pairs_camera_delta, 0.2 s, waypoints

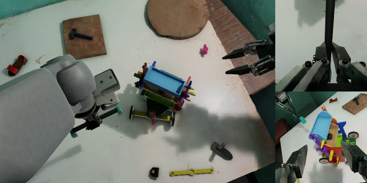R 253 -75 711, -90 22 37, 9 -74 66, 60. L -121 82 722, 1 31 95, 46 84 -28, 12. Camera 922, 0 -33 -94

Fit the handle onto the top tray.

R: position x=+1 y=+0 z=+0 rotation rx=+0.0 ry=+0.3 rz=+0.1 grip=+1 | L: position x=+25 y=-24 z=-10 rotation rx=+0.6 ry=+2.2 rz=+6.3 grip=-12
